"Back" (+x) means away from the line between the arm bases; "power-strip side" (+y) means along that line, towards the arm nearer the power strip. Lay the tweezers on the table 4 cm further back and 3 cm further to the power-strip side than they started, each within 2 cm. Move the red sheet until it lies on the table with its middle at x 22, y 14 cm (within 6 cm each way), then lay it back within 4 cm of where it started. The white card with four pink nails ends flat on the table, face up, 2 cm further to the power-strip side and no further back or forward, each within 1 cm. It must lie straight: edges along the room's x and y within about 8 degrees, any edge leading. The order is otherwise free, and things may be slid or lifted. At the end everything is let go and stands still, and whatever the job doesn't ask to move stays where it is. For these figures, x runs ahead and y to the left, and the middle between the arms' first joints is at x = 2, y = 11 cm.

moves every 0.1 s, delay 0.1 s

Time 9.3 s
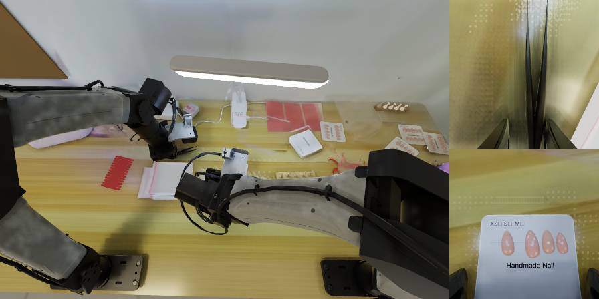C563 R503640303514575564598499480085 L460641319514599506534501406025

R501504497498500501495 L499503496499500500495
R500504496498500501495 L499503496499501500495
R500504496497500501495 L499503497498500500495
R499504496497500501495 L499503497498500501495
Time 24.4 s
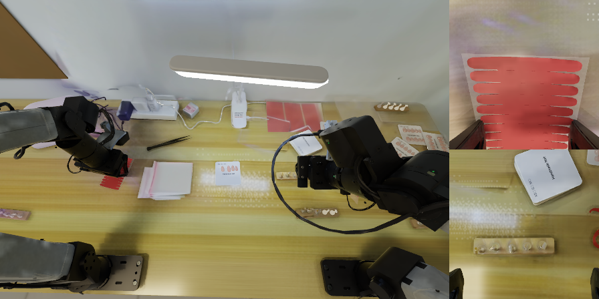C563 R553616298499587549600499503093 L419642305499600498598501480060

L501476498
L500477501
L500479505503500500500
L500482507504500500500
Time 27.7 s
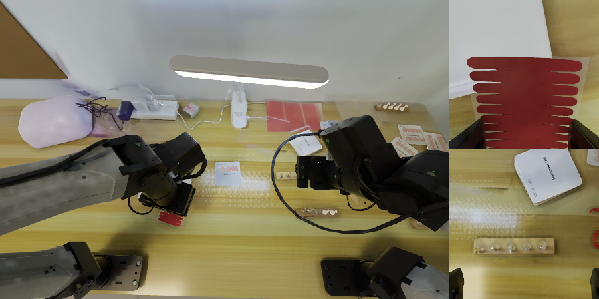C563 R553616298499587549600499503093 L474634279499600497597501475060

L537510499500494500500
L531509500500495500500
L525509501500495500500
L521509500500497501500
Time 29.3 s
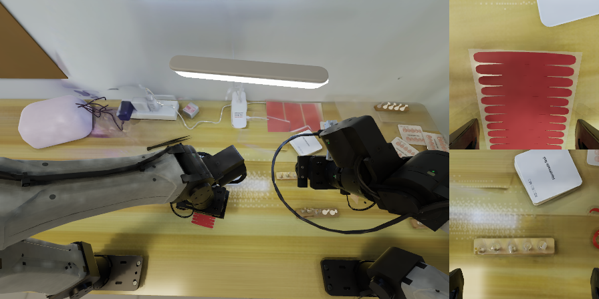C563 R553616298499587549600499503093 L488640280501600498598499479083

L493512496499499504500
L493512496498499504500
L493512496498499504500
L494510497499500503500
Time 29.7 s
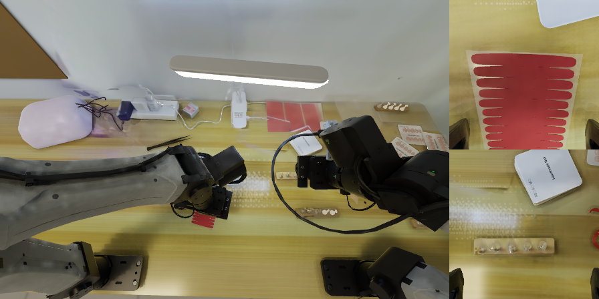C563 R553616298499587549600499503093 L488641279500600498598499480084

L496506498
L497503499
L497503499
L496503498
L496503498
L496503498
L496503498
L496503498
L496503498
L496503498
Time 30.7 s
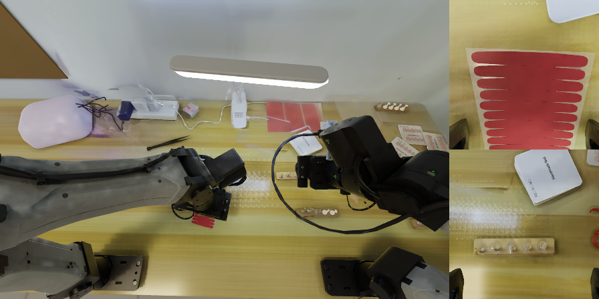C563 R553616298499587549600499503093 L487642279499600498598500479084

L496503498
L496503498
L496503498499500501495
L496503498499500501495
L497503498499500501494
L497503498499500501494
L497503498499500501494
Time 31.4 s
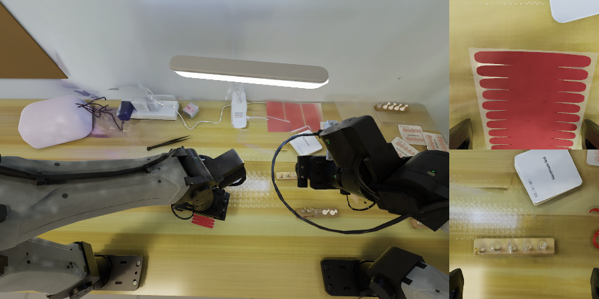C563 R553616298499587549600499503093 L487642279499600498598501479075

L498503498499500501494
L498503498499500501494
L498503498499500501494
L498503498498500501494
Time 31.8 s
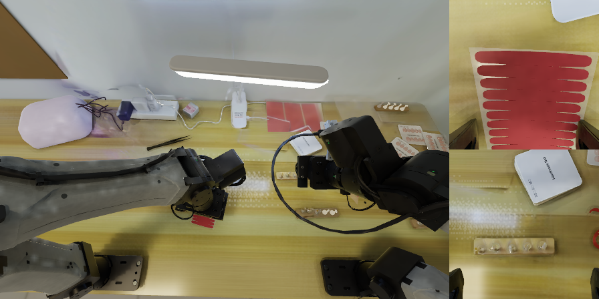C563 R553616298499587549600499503093 L487642279499600498598501480067

L498503498498500501494
L498503498499500501494
L499503498499500501494
L499503499499500501494
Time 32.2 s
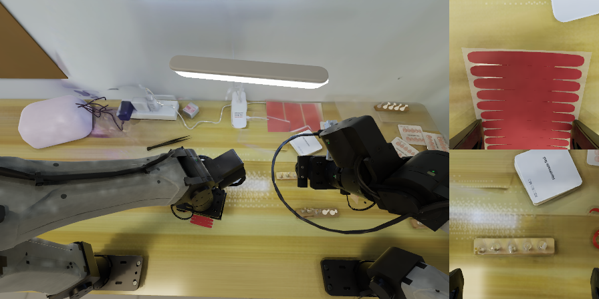C563 R553616298499587549600499503093 L487642279499600498598501480061

L499503499499500501494
L499502499499500501495
L499503499499500501495
L499496499499500501507
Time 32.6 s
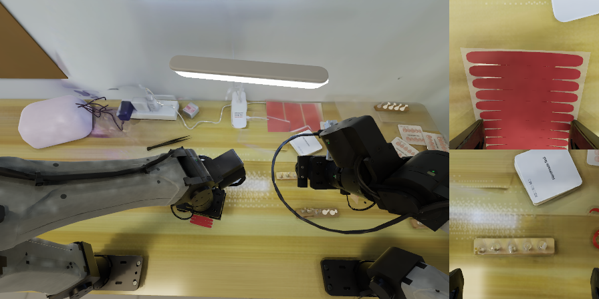C563 R553616298499587549600499503093 L487642279499600498598501480060

L499489499
L500482499
L500476499
L502476501
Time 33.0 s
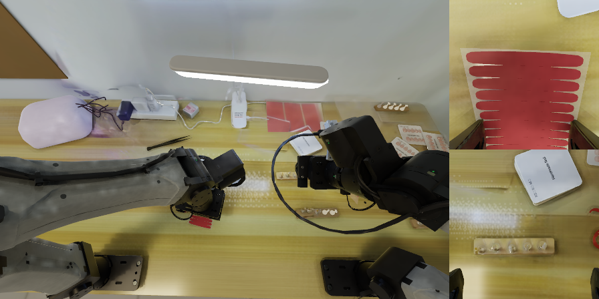C563 R553616298499587549600499503093 L485641278495600496598504479060

L506478503
L507481504502500496500
L508482504502500496500
L509482505502500495500
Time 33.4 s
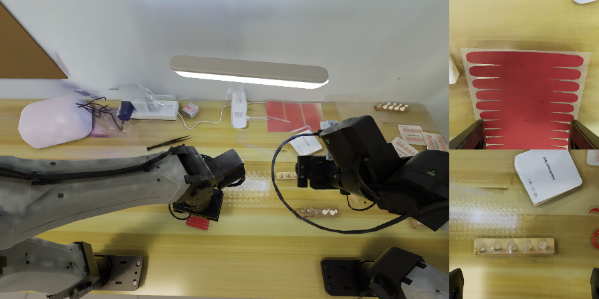C563 R553616298499587549600499503093 L484640277494600495598505479060

L509482505502500495500
L509484505502500495500
L506489504502500497500
L502496501
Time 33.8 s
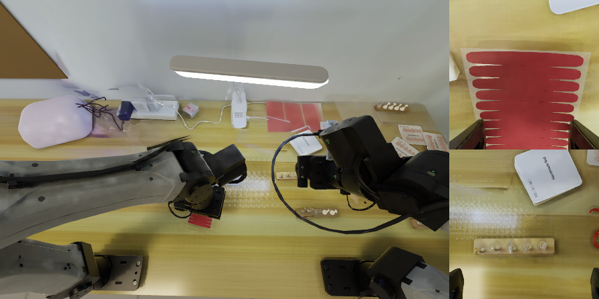C563 R553616298499587549600499503093 L487636279499600497598501480060

hold
hold
hold
hold
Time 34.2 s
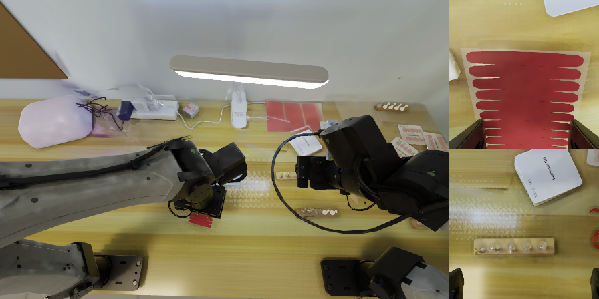C563 R553616298499587549600499503093 L486635279499600497598501480060

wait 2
L488499502
L476497502
L462496503
L453497504
L457499503
L457501502499504502500
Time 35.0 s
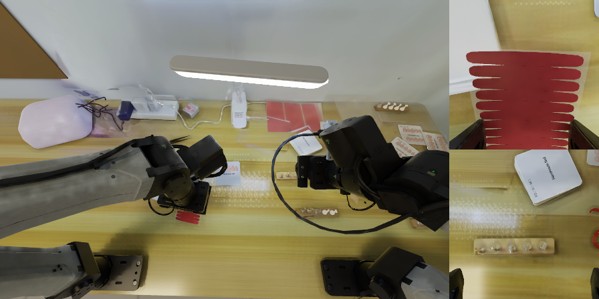C563 R553616298499587549600499503093 L475633281500600498599499484060

L456502503499505502500
L452502503499505502500
L452502505499505502500
L453503505498506502500
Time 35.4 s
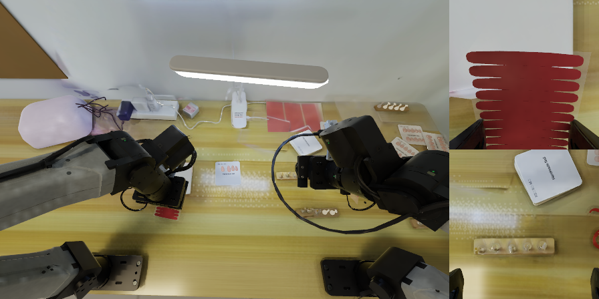C563 R553616298499587549600499503093 L462632283501600499599499485060

L454504506498506502500
L454506507498507502500
L456506508498508502500
L457507509498508502500
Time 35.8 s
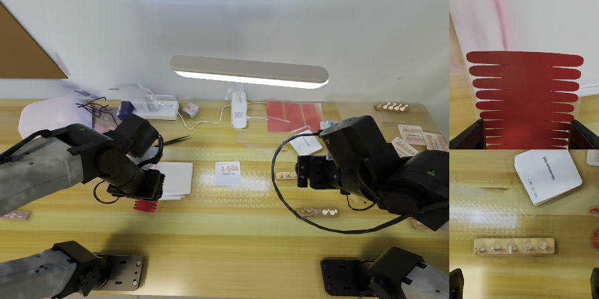C563 R553616298499587549600499503093 L447632288500600499599500487060

L459508511498509501500
L459509513498509501500
L461511515498508501500
L464512521499508501500
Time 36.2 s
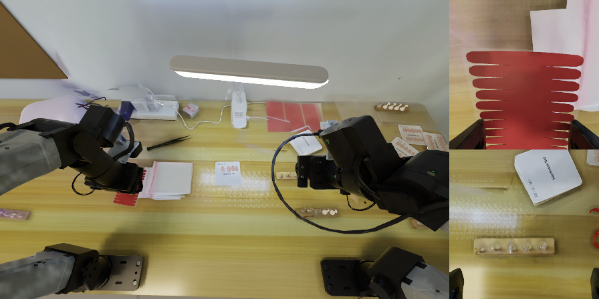C563 R553616298499587549600499503093 L433634291499600496599500487060

L469510526501508500500
L473507529502508500500
L483505522502507500500
L487505519502507500500
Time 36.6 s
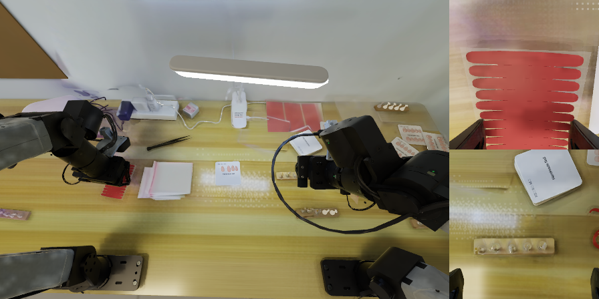C563 R553616298499587549600499503093 L424636298500600496599500484060

L489506517501506500500
L487507517501504500500
L489507516501503500500
L492505511
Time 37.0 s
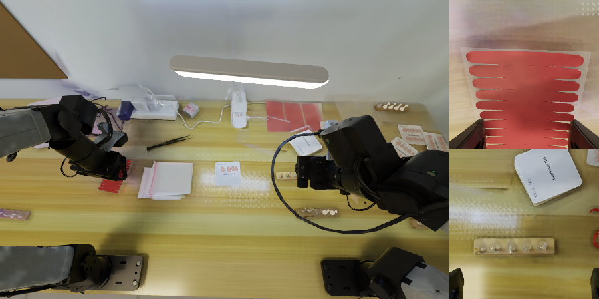C563 R553616298499587549600499503093 L421637302500600497598500482060

L496507508
L497510505
L498512504
L498512503
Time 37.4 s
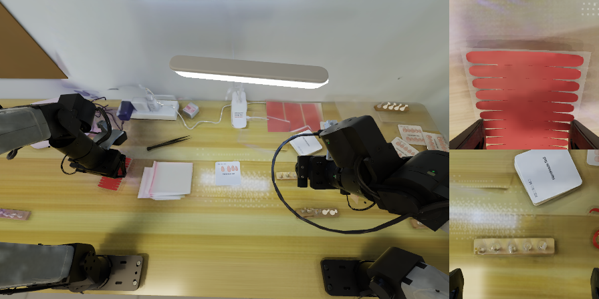C563 R553616298499587549600499503093 L421638303499600498598500481060

L498513500
L498515499
L499514497
L499512496
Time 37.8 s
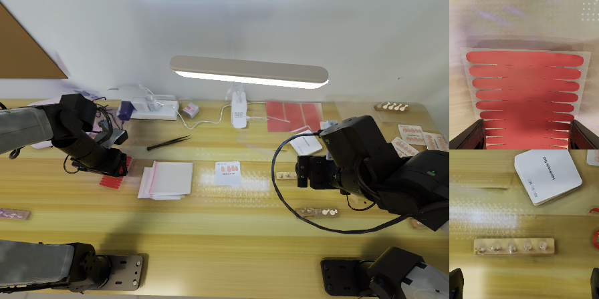C563 R553616298499587549600499503093 L421639304499600499598500481060

L499510496
L499509496
L499509495
L499509495497501500500
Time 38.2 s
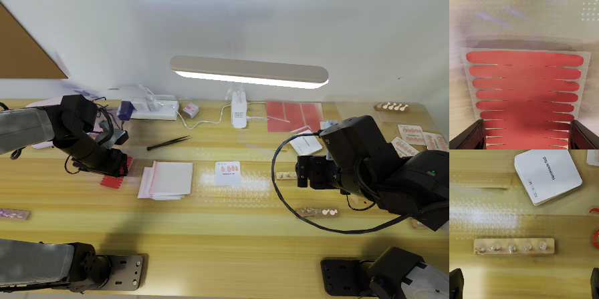C563 R553616298499587549600499503093 L420640304499600499598500481060

L499508495
L499505498
L499502499
hold
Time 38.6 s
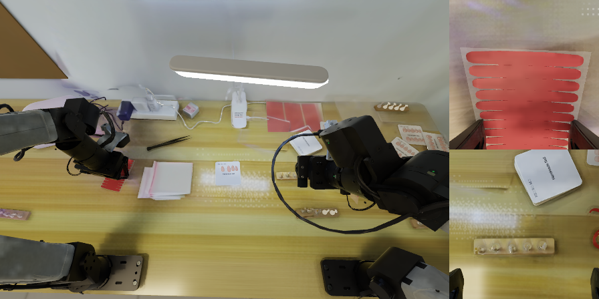C563 R553616298499587549600499503093 L420642303500600497598500480060

hold
hold
L500501500500500500525
L500501500500500500525
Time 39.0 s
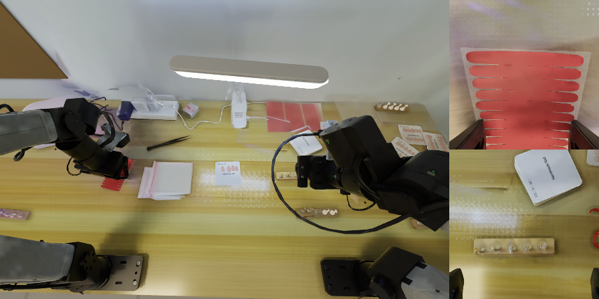C563 R553616298499587549600499503093 L420642303499600497598500480069

L500493500500500500515
L500485499
L498470500
L497456502
